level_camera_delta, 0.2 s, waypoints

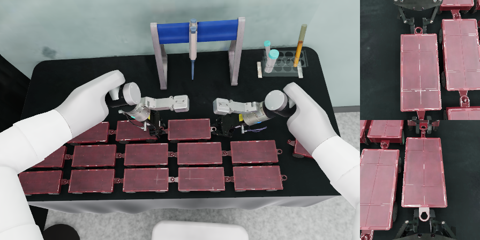R 66 849 331, -71 71 0, 0 -1 100, 18. L -123 827 329, 31 95 0, 1 0 -100, 18. Camera 886, -6 92 40, 100 7 0

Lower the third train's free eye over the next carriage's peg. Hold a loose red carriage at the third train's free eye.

R499500500500500500482 L503503500500500501482
